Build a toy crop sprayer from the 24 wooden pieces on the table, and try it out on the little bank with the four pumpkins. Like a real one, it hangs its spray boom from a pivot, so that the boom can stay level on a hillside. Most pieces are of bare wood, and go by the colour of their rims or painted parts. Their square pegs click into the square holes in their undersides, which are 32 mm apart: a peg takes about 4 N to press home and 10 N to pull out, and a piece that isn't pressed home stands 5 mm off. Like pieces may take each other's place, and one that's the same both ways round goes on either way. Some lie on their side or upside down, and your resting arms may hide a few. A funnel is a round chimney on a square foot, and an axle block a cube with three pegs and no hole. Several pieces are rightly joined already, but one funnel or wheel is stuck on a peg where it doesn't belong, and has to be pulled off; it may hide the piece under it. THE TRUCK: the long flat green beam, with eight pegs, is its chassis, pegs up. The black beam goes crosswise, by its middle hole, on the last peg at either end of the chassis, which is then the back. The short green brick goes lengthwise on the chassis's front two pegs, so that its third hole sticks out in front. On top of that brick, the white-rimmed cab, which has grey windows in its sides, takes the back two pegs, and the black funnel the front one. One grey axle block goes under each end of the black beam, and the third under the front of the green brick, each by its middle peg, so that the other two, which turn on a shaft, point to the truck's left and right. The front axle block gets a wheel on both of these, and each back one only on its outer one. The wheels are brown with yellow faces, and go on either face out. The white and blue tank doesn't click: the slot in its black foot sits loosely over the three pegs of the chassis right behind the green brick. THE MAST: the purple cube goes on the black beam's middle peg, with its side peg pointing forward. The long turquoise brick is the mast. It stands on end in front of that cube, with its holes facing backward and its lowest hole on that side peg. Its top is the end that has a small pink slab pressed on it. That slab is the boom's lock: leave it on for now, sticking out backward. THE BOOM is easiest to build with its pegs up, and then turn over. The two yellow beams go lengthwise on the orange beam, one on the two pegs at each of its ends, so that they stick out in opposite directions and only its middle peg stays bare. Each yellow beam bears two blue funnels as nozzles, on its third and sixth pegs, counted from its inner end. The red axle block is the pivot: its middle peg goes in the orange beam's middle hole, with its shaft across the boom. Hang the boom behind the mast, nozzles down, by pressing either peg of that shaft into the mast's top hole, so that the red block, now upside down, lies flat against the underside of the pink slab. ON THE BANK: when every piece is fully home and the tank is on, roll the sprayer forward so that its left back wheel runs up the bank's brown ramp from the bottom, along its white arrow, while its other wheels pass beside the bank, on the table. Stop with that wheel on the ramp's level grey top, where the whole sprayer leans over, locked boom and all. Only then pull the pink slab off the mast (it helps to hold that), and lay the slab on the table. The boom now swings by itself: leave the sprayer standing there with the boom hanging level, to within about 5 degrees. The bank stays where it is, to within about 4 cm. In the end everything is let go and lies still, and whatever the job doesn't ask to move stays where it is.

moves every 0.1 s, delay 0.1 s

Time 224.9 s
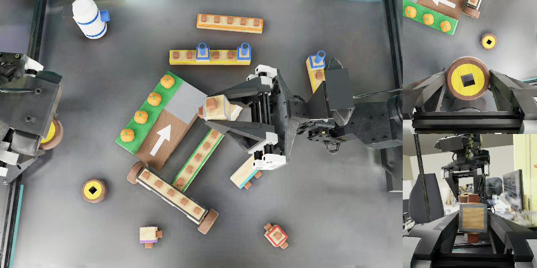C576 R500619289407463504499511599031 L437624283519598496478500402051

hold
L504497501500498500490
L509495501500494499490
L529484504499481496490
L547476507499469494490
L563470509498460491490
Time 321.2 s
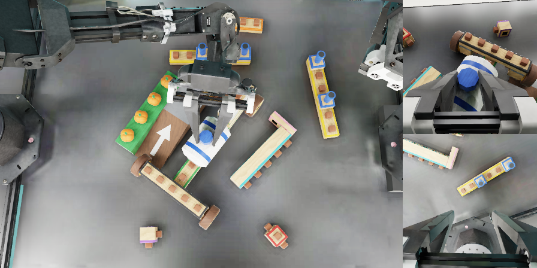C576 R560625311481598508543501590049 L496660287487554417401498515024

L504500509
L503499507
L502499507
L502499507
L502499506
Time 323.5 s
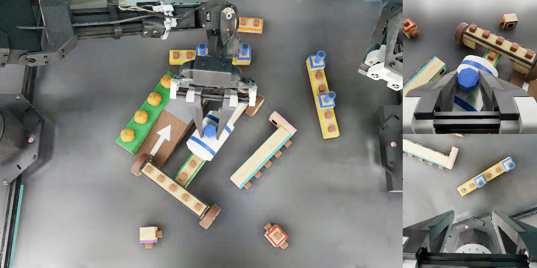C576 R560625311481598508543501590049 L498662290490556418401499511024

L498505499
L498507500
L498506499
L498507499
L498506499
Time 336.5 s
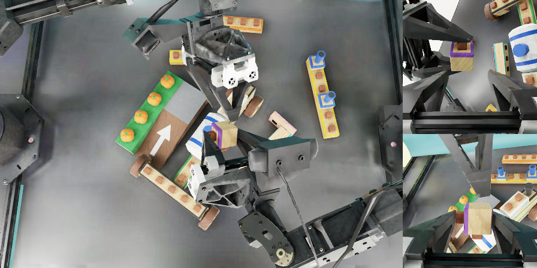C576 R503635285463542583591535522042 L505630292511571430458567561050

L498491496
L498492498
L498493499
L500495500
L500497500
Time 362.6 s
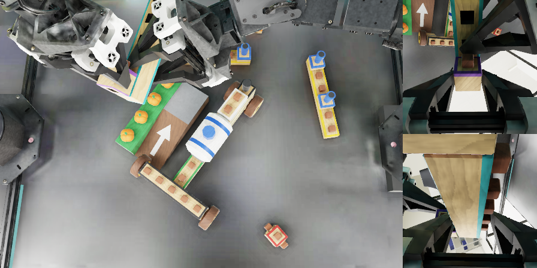C576 R476611301409538484539592494043 L470603293539589478583455465030

R504514502502500496490 L494497499
R504514502502499496490 L495498500
R504514502501499496490 L495498500
R503515501501499496490 L495498499
R502507501501499498490 L497499500
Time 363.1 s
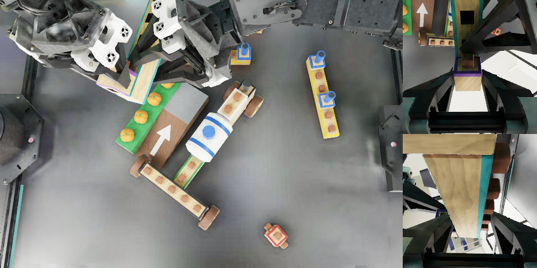C576 R476611301409538484539592494043 L470603293539589478582455465030

R500500500500500500490 L500500500
R500500500500500500514
R500501500500500500506
hold
R500506500 L501502501
R500507500
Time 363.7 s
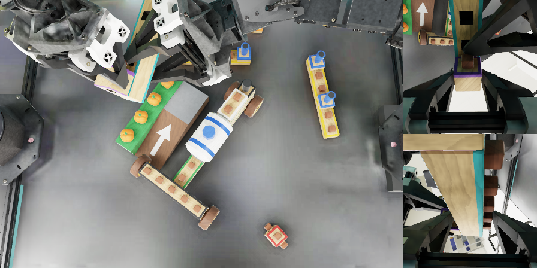C576 R476609301408536484538592494050 L469602293539589478582455465031

R500508499
R502506499 L501502501
R505505500 L501502501
R515500501501498498500
R525495503502498498500
R535490499512494498500 L500502501
R541488494522489498500 L500502501
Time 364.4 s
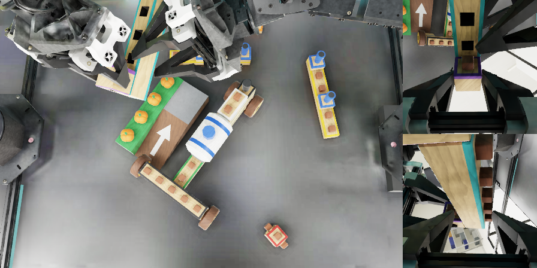C576 R481604302408535484536593497049 L470602293539589478582455465031

R548516489534483490500 L501504498500501501490
R553540489542480483500 L501507494500502502490
R558562494542479477500 L504525481500506508490
R560576498539480473500 L506539469499509513490
R562583501533482471500 L503556473506504519490
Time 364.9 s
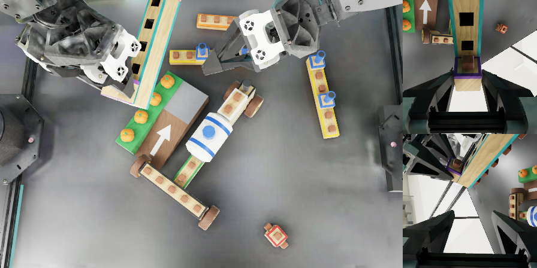C576 R504604298416553485537574555049 L471608290532592477584461462031

R563585502530482470500 L499565483514498523490
R564585505525483469500 L497566505528488521490
R564585506522484468500 L496562522538482519490
R564585506518486468500 L501549531547480509490
R565584506516487467500 L506537534552482501490
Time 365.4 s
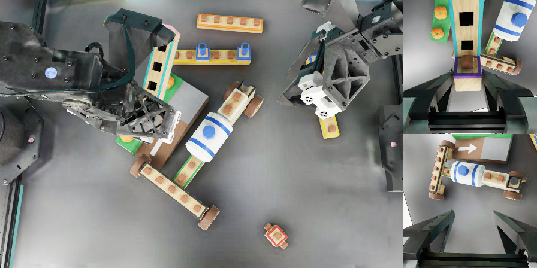C576 R531630300442582497537529588049 L471637288503599513596501471031

R564580504512488467500 L515520526554489490490
R562575504509489468500 L522508518554495483490
R548559502505492475500 L530495502550504474490
R534543500502495481500 L536487488547511468490
R521530499501497486500 L531492469538518471490
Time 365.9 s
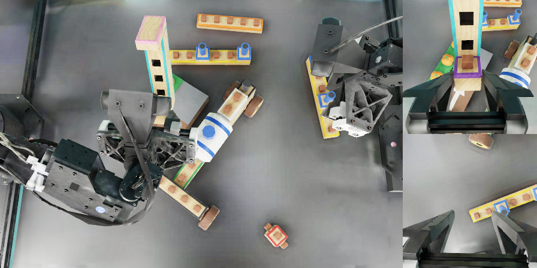C576 R552652302470595506528503596049 L480646295516560578599492486030

R515524499500499489500 L526499455530522477490
R512522499499499490500 L509517448522523491490
R512521499499499491500 L494532447518521503490
R512521499499500491500 L483542453516518509490
R511521499499500491500 L478545458514516511490
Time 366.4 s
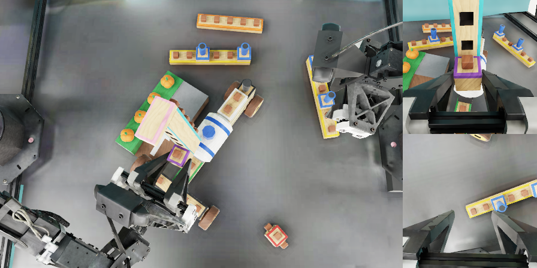C576 R554654302473596506526501596049 L485656275551524583586485451030

R509516499499500492500 L483538473510511507490
R506510499499500495500 L489531485507506504490
R503505499 L495518496504503501490
R501503499 L499507501
hold
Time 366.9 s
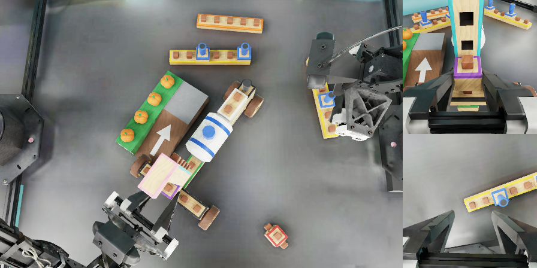C576 R557658302480598505526500597049 L479672265559521578580500440030

L499497501
L500495501
L500494501
L500494501
L500494501
L499495502
L500494501
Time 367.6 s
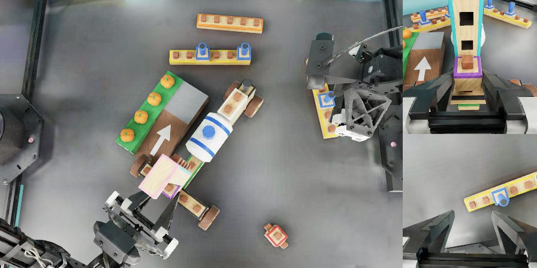C576 R557658302480598505526500596049 L479673266560520578579500439030

L500496501
L500496499
L500497499
L500497500
L500497500
hold
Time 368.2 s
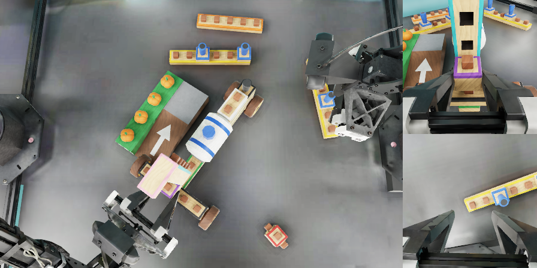C576 R557658302480598505526500597049 L479672266560519578579500439030

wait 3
L500501500498500501490
L500503499496501503490
L500504499495502504490
L500504499494502505490
L500503499496501503490
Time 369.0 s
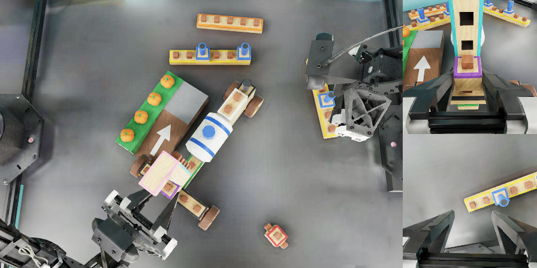C576 R557658302480598505526500597049 L479672265560524576579498438030

L500503501
L501502501
L500502501
L501502502
L501501502
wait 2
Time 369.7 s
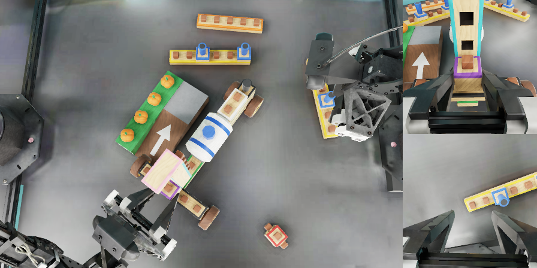C576 R557658302480598505526500597049 L479673265560527575578499438030

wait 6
L500499501501499500490
L500501501
L500501501
L500503500
L500504500501500501490
L500505500
L499507500
L499508501502500502490
L499508501
L499507501
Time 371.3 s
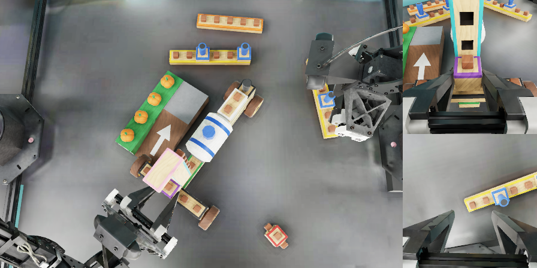C576 R557658302480598505526500597049 L479673266560527576579500438031

L500506501
L500506500
L500506500
L499505500
L500504500
L500505500
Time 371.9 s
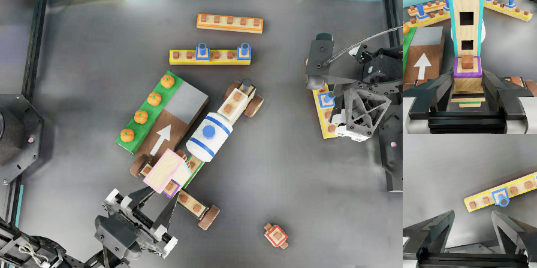C576 R557658302480598505526500597049 L479674266560526576578501438031

L500500500500500500490
L500500500
hold
hold
L500502500501500501490
L499506502
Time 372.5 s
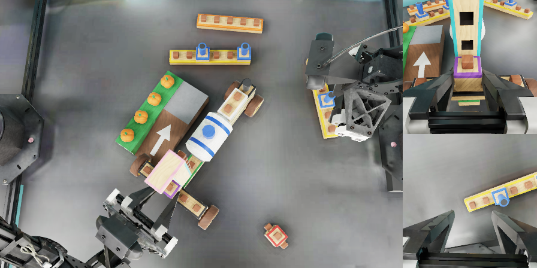C576 R557658302480598505526500597049 L479675266560526576578502438031

L499505502
L499507501500500502490
L498509502
L497509501500500502490
L497510502500499504490
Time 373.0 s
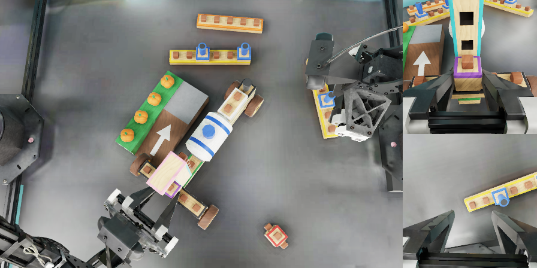C576 R557658302480598505526500597049 L479676266560526576578503437031

L496513501501499506490
L495515502501499507490
L495515502500500504490
L495515502500500501490
L495515502497500502490
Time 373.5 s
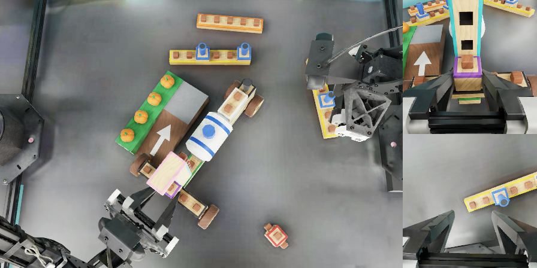C576 R557658302480598505526500597049 L479676266559525577578503438030

L495514502495500506490
L496513502497500506490
L495513500500501505490
L495513500501501505490
L495513500501501505490
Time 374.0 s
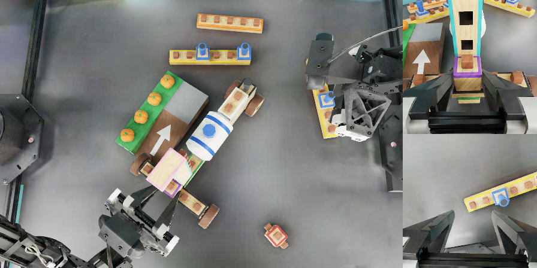C576 R557658302480598505526500597049 L479677266559526576579502438030

L495513501500500505490
L495513501500500505490
L495514501500500505490
L495513501500501505490
L495513501500500505490
L494514501500500505490
L498506500500500502490
L501497500500500499490
L501493499499500498490
L502489498497500498490
L502489498497500498490
L501490497498500498490
L502490498
L502490498498500498490
L502490497
L502490498
L502492499
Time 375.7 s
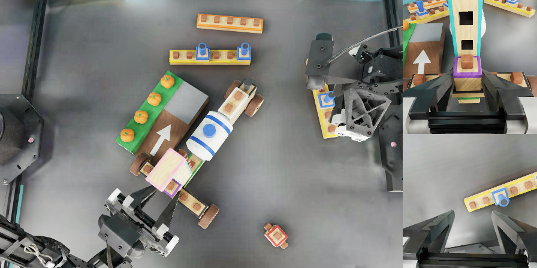C576 R557658302480598505526500597049 L479676266559527576579501439030

L502494499
L501496498
L501497499
L501498499
hold
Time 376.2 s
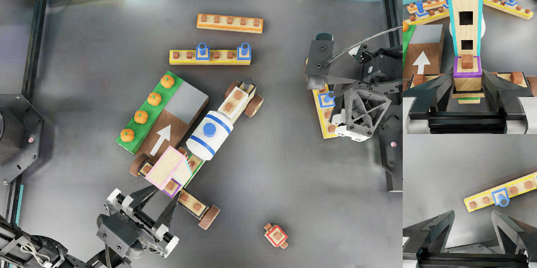C576 R557658302480598505526500597049 L479674266559527576579500438030

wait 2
L500503500501500500490
L499508501502500501490
L499507501502500501514
L498507501502500501508
L498507501501500501505
L497509501
L497510501
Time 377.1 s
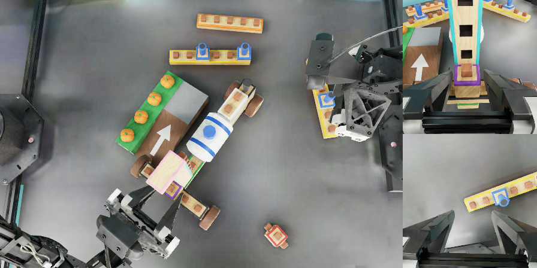C576 R557658302480598505526500597049 L480673266560526576578499438038

L497510502
L497509502
R497499504 L496506500
R493498507501500499500 L495505497
R478495523502499497500 L491497492501500502500
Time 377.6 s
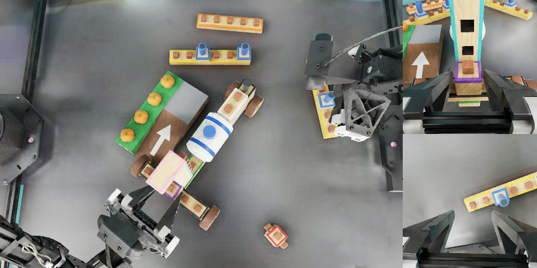C576 R556659302481598505526500597049 L479675266559527576579500438038

R466493538502498496500 L486490485500500503500
R459497555501498495500 L481468485497499510512
R457501563501498494500 L479446487493498516512
R460508568500498494500 L476432491488502525507
R465513569500497494500 L473428493484506532500
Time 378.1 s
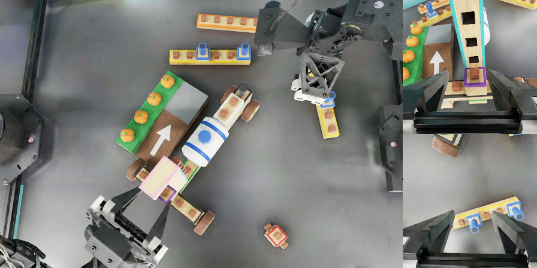C576 R541659321489599505521497598049 L472664262553538576578514439049

R473519572499497495500 L468435488482516536500
R478522572499497496500 L465443486481523537500
R486526572499498496500 L462450484481532535500
R492530571499499496500 L461454483480537532500
R497531559499499497500 L458457482480542526500
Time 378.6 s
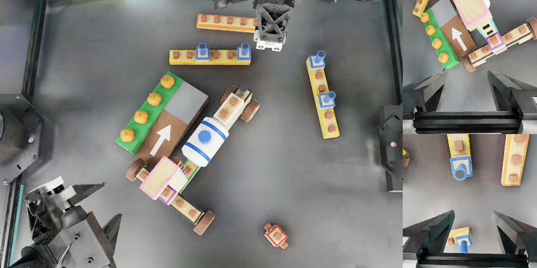C576 R530672351498600502515499599049 L456639257537580548536535414049

R500530547499499499500 L456460482481545522500
R501519527 L451467484482548517500
R499507515 L447474487483549515500
R498497507 L444487494486547512500
R498493504 L444498499488544510500
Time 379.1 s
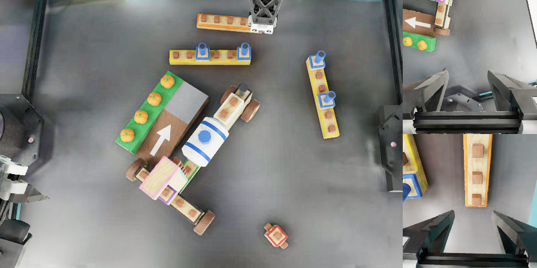C576 R530684365502600499514501599049 L434623253524597502456513411049

R499491504 L461503500492529507500
R499491504 L477505499495516504500
R500491504 L490505498497507503500
R499491503 L497504497499503501500
R500491504 L500503497
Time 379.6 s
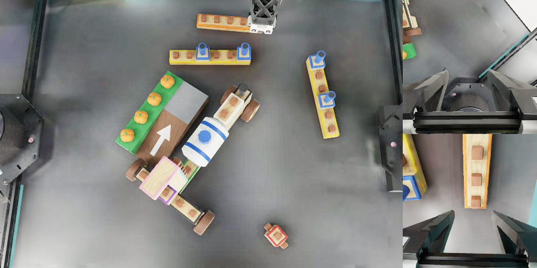C576 R530685365502600499513501599049 L420623254515598486428501431049

R500491504 L501503496
R500491503 L501503497
R499494502 L501503497
R500498500 L501502497
L501502497
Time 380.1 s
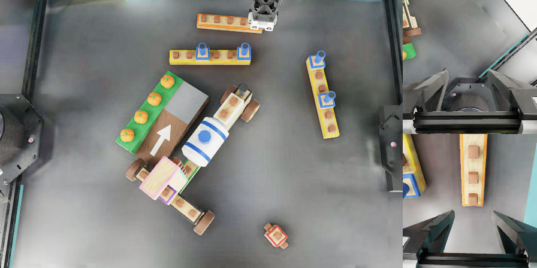C576 R530683366500600500514500599049 L420623254515598486428501431049

L501501498
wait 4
R500502500
R499504499
R499514499
R499523498
